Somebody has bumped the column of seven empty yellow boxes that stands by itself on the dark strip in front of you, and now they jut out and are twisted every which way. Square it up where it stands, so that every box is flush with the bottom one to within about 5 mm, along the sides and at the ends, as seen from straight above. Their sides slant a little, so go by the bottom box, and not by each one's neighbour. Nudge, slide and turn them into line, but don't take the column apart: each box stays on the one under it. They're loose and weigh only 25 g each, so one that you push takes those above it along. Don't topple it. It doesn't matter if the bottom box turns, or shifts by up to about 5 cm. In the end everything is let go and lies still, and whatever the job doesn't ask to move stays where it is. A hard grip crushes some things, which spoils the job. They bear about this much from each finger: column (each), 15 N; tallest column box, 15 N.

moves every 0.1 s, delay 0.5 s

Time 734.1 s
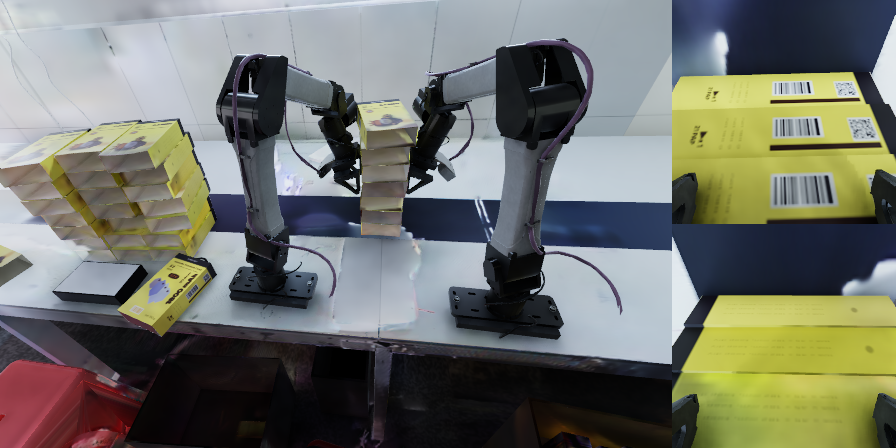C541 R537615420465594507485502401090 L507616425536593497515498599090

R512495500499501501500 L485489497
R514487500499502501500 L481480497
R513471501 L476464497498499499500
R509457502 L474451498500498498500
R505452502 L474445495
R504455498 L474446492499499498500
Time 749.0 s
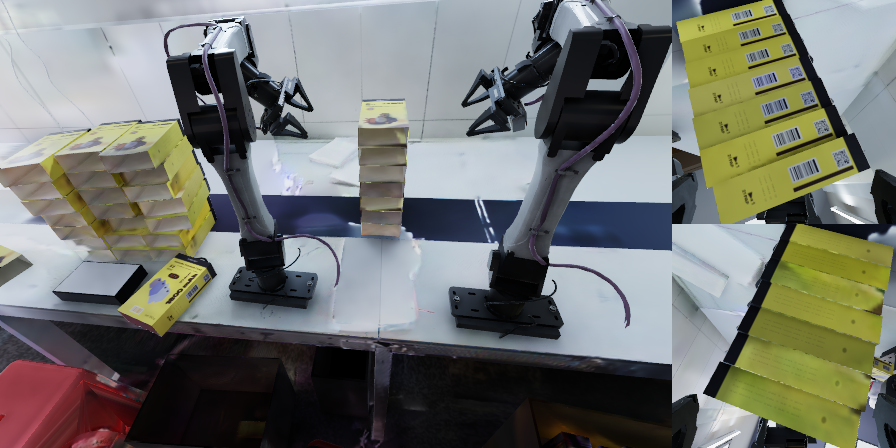C541 R567571415437570533488533406090 L476571425570570515513467594090

R487501504494501501500 L513501502494500500500
R476501509489501502500 L525501505488500501500
R464500515486501503500 L537501507486501502500
R459499519486500502500 L543498509486502502500
R461498517486501502500 L540497507487500502500
R462498517486503501500 L539496508488499503500
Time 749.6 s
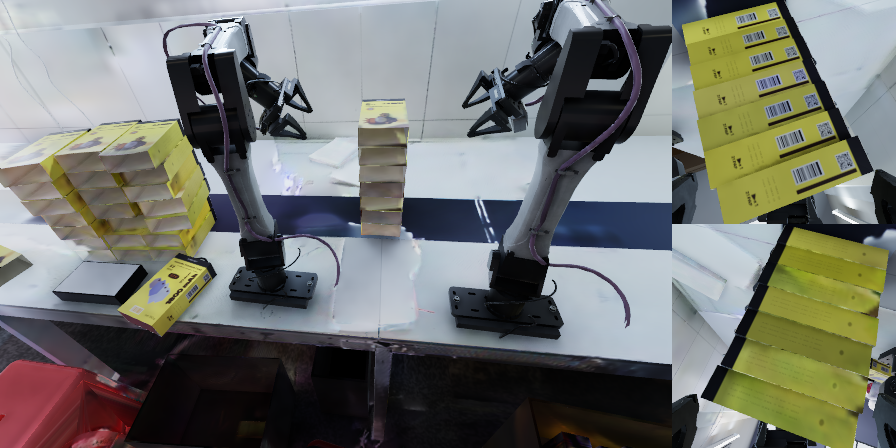C541 R567572414437571532488532406090 L476571425569571514513468594090

R462499516486504500500 L539497507487498504500
R466499514485506499500 L535497506487496505500
R471499511485508499500 L529498505486493505500
R478499503488508499500 L522499497489493504500
R480500495491507500500 L519498490492494503500
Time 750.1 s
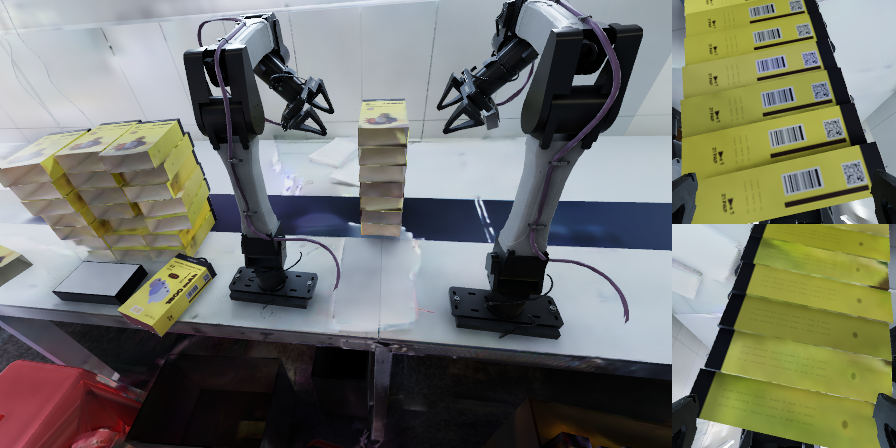C541 R552572421435573518492517402090 L492572428568573498520484597090

R482499492495505500500 L517497486496496502500
R483498492497504500500 L516496486498497501500
R486493493 L514494488
R488490494502502500500 L512491490502497499500
R491491495503502500500 L509491493503498499500
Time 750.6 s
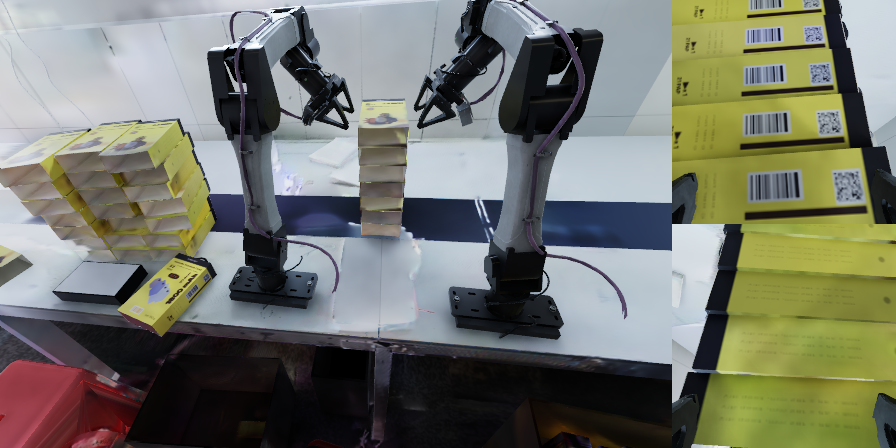C541 R541572425436576511488504401090 L502572430565576491518497598090

R494493496 L506491494502498499500
R495493496 L505492495502499498500
R495492496 L504492494
R502493495 L497492495502499498500
R509493494 L491491497503499498500
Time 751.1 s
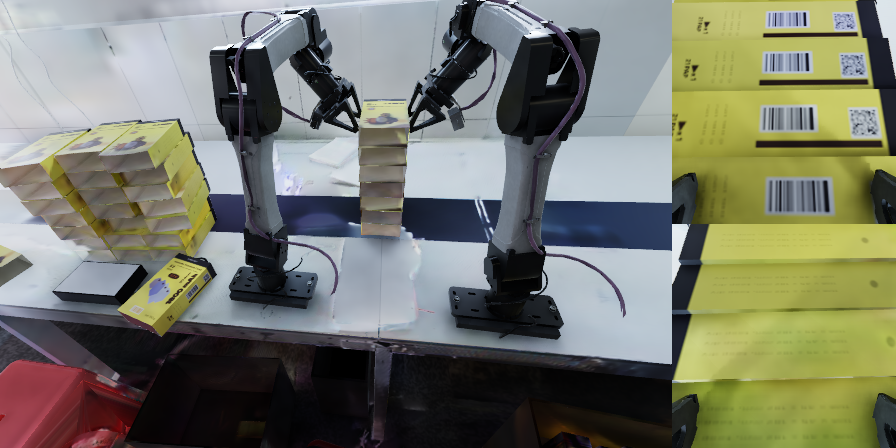C541 R536574422437577508486498401090 L507574426563577488516502599090

R517493493505498501500 L484491497506502497500
R523493492510496502500 L477491496509504495500
R532493489512496502500 L469492495511503494500
R535491487514496502500 L465491493513502494500
R525489490513497502500 L475489493511502494500
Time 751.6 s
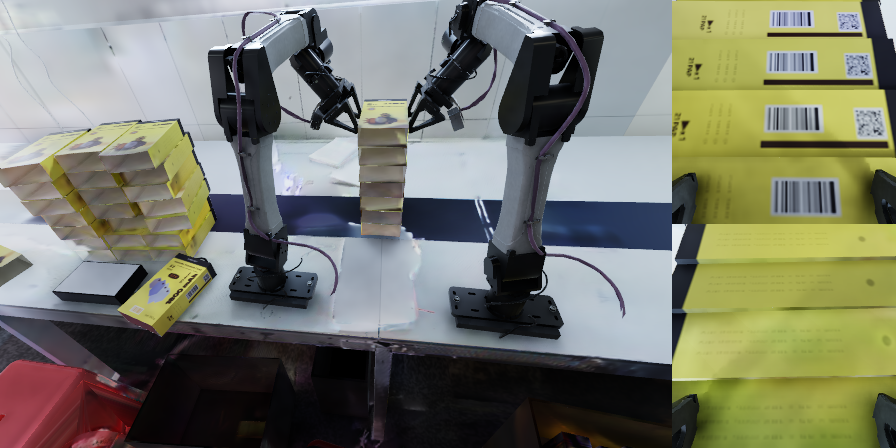C541 R536574421437577508485499401090 L507574425563577489515502599090

R525490490513497502500 L476489495512502494500
R524492490512498502500 L478490496512501494500
R524493491512499502500 L475493496511500495500
R522492493511499502500 L479491497511500495500
R511491495510498502500 L490490497509502496500
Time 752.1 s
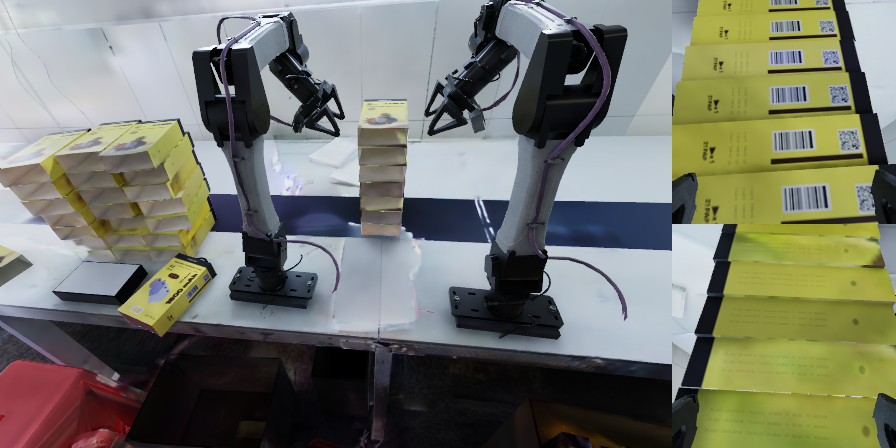C541 R550574419438576516485509402090 L493574426564576497513492599090

R507491496510497501500 L493491497509503496500
R506493495509497501500 L494492496508503496500
R508492496510497501500 L493492496508502496500
R508492497509498501500 L494491496508502496500
R506492498509498501500 L496491496508502496500
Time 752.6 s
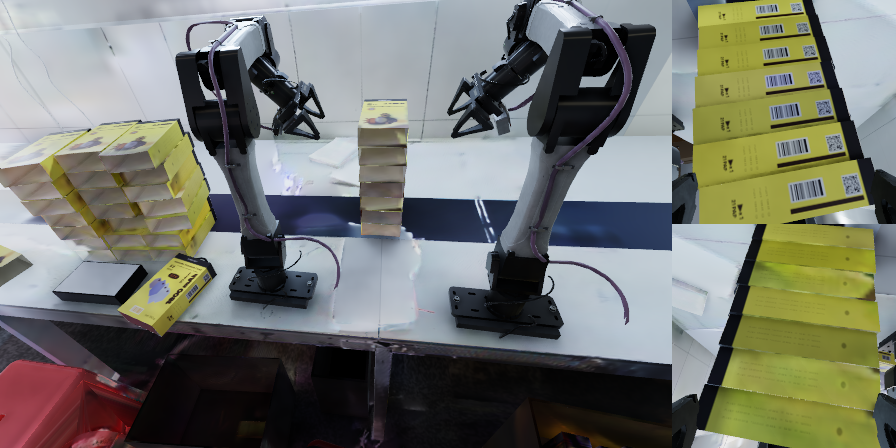C541 R561574416438575524484518403090 L482574426566575506511482598090

R505492498509498501500 L496491496508502496500
R505491498509498501500 L496491497507502497500
R505491498508498501500 L497491497507502497500
R502491499507498501500 L500491497506501497500
R498492499506498502500 L502491496505501497500
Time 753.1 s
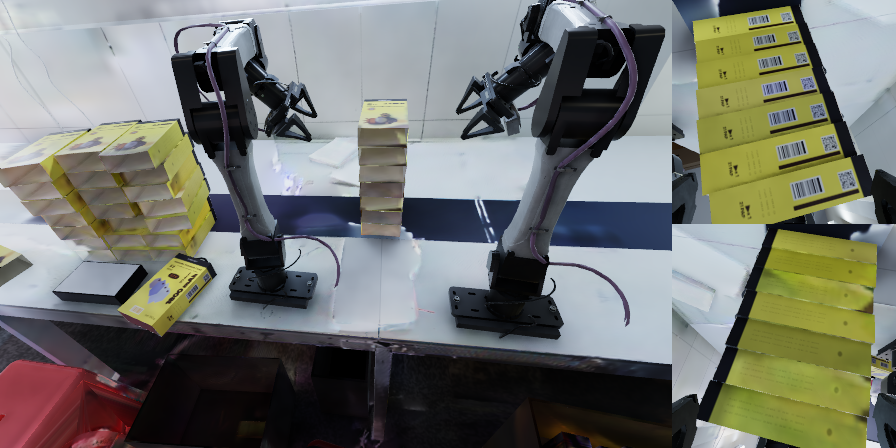C541 R565574415438574527486524404090 L478574426567573510512476596090

R496492499505498502500 L504491496504501497500
R496492499504499502500 L504491497504501497500
R497492499504500502500 L504492498503501497500
R497493499503500502500 L504492498503501497500
R497493499503500502500 L504493498502500497500
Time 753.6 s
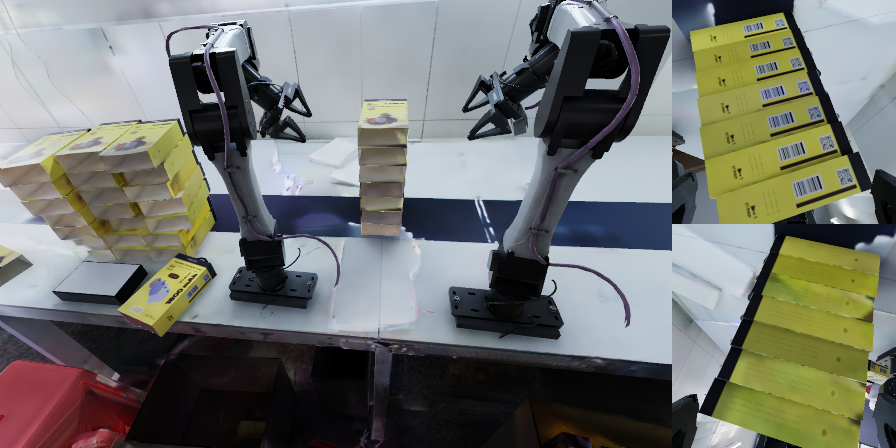C541 R568574414438573530488529405090 L475574426567573512513472595090

R498496500 L503495498
R499498501 L502497499
hold
hold
hold
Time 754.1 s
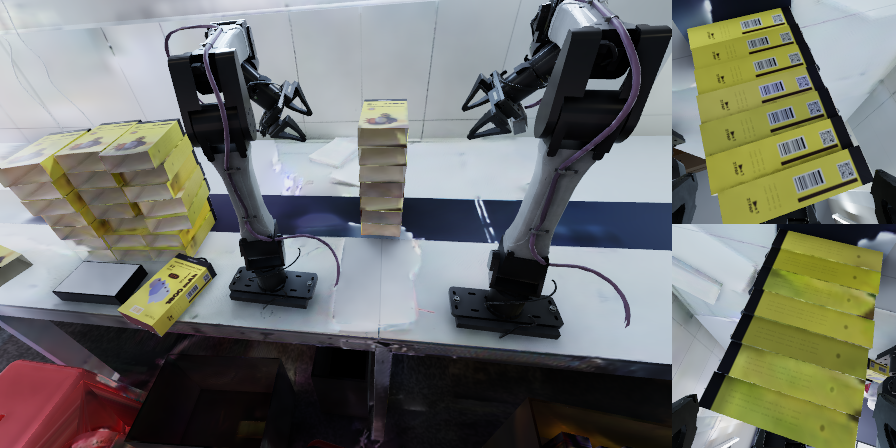C541 R567572414437571531488531406090 L476572425569571513513470594090

L499502501
L499502501
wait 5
L507501510498498496500
L514501519496496491500
L523502529494498488500
L529502536493500487500
L531499537495502488500
L532494538497502489500
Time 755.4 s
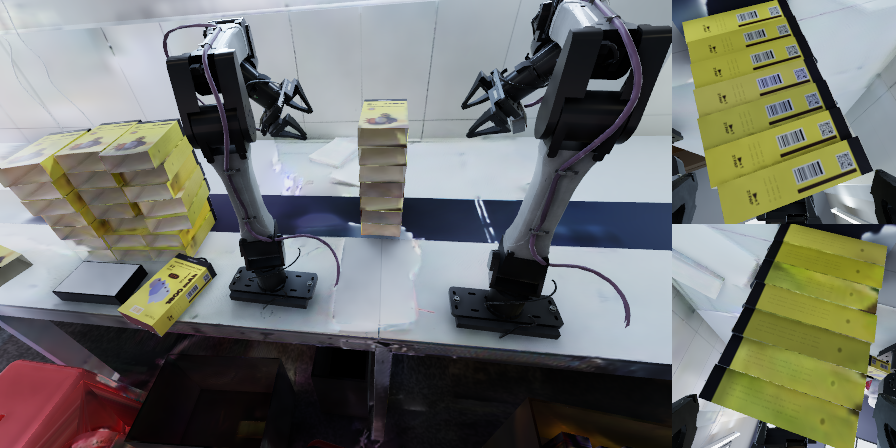C541 R566572414436570532488531406090 L476571425570570514512469594090

L533491537497502489500
L533492536497502490500
L534495536495502490500
L534496536494502490500
L534495535494502489500
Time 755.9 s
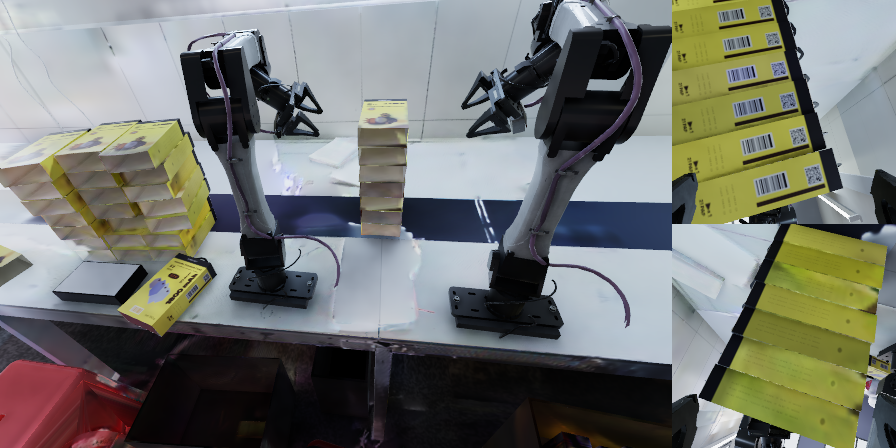C541 R566572414436570532488531406090 L484574437578562509507477597090

L535496534493502489500
L536496532492502489500
L536495531492502490500
L537496526490503489500
L536497520488503489500
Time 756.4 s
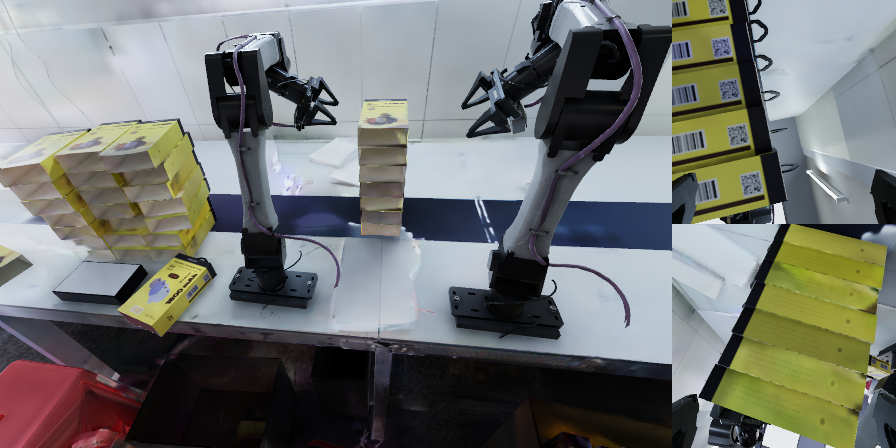C541 R566572414436570532488531406090 L494574450584554504507482598090

L530498512488503491500
L527498499488503492500
L524497489489503493500
L521496486490503494500
L515492485495502495500
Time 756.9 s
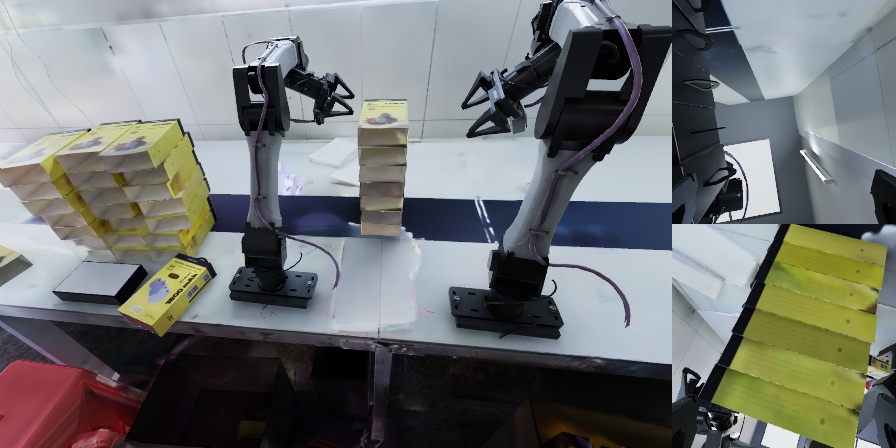C541 R566572414436570532488531406090 L506574465590544499508487599090

L509483485501502495500
L505482484502501496500
L505479488505501497500
L505481489504501497500
L505483489504502497500
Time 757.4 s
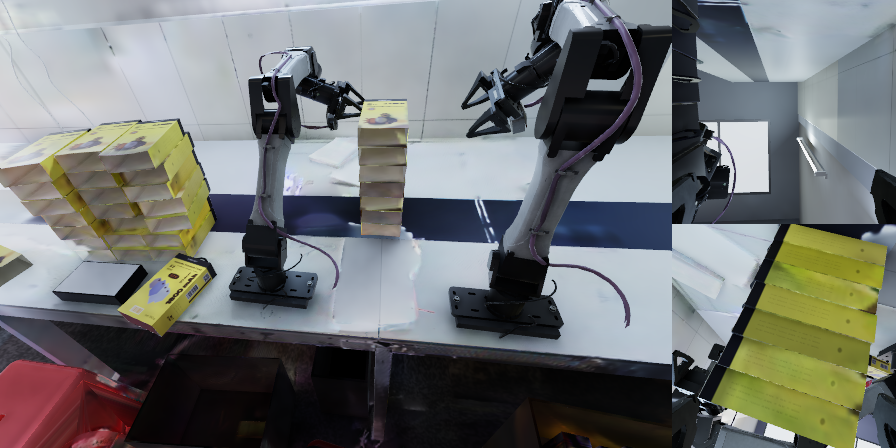C541 R566572414436570532488531406090 L514579466593537490510502600090

L505486488503502498500
L505486487503502498500
L505485488504502498500
L505484491504502497500
L506484493504502497500
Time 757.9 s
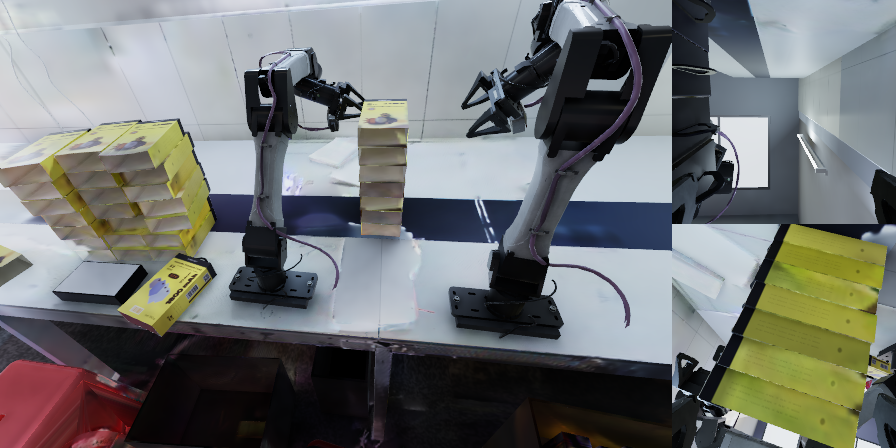C541 R566572414436570532488531406090 L514578463593536491509502600090

L506486493504502498500
L506487493504502498500
L506487493503502498500
L505487494503502498500
L504490496
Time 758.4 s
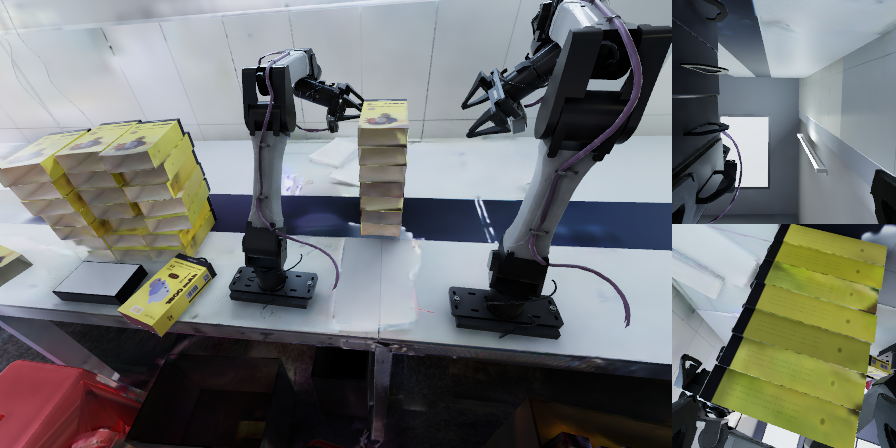C541 R566572414436570532488531406090 L514578461593536490509503600090

L501495498
L500497500
L500497500
L500497500
hold
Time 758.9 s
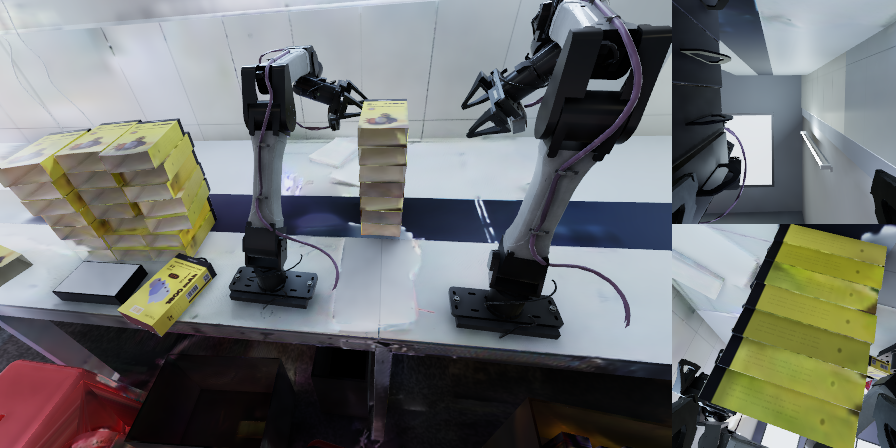C541 R566572414436570531488531406090 L515575459593534490511501599090

hold
hold
hold
L499500499
L499500498
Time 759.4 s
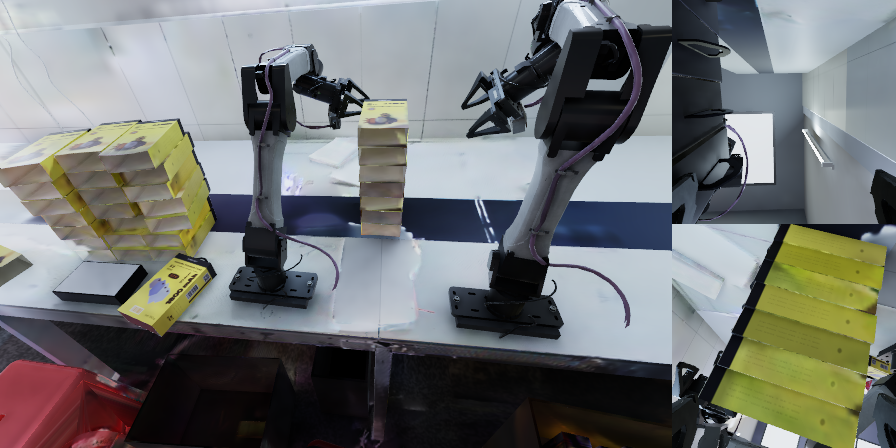C541 R566572414436570531488531406090 L515574459594534490511500599090

L499500496
L499501495
L499503496
L500505499
L500507501
L500507501
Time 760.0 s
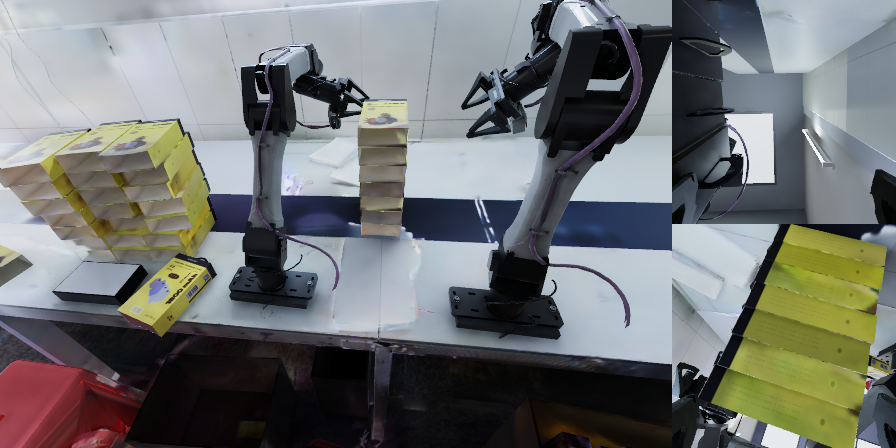C541 R566572414436570531488531406090 L515573459594534490511499599090

L500507501
L500506501
L500503501
L500502501
hold
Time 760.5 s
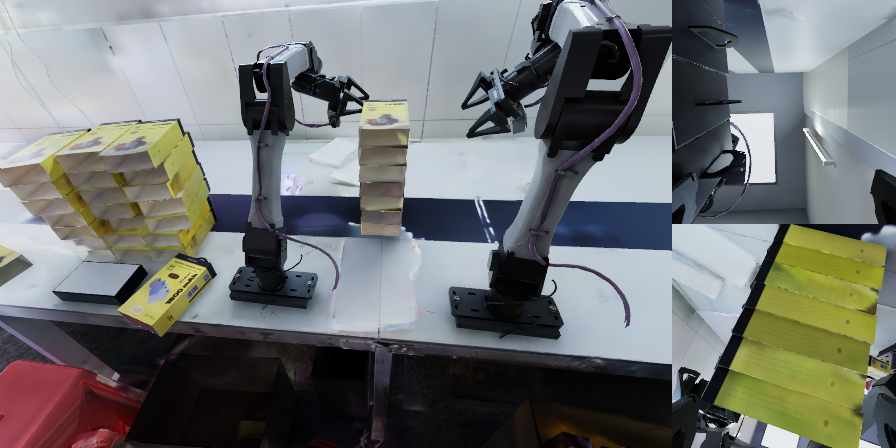C541 R566572414436570531488531406090 L515573457594534490511499599090

hold
L501501510
L503501518
L493502521503498503500
L481511518503497507500
